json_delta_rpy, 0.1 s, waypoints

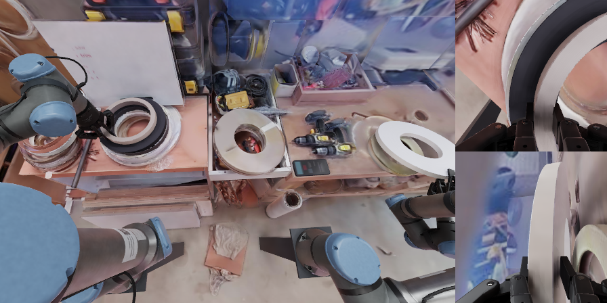R 247 -930 124, 90 -44 0, 0 0 -100, 33. L 450 417 193, 1 0 -100, 73 -68 1, 20. Camera 72 1 808, 42 -5 -91, -6 -100 3

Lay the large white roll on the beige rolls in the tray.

{"right": {"position": {"x": 0.0, "y": -0.3, "z": 39.2}, "rotation": {"roll": -0.2, "pitch": 0.1, "yaw": -0.2}, "grip": 0.00}, "left": {"position": {"x": -0.7, "y": -1.1, "z": -1.9}, "rotation": {"roll": -0.2, "pitch": 0.2, "yaw": -0.1}, "grip": 0.52}}
